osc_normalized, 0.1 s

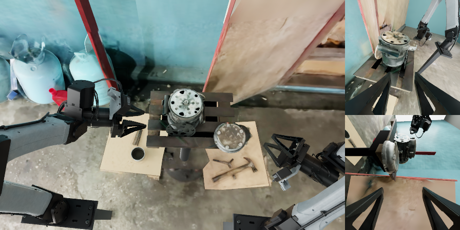R 257 -320 50, 53 84 -6, 3 6 100, 80. L 281 96 101, 19 -92 -35, -95 -26 18, 49. Camera 7 -26 760, 41 4 -91, 9 -100 0

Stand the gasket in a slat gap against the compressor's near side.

done
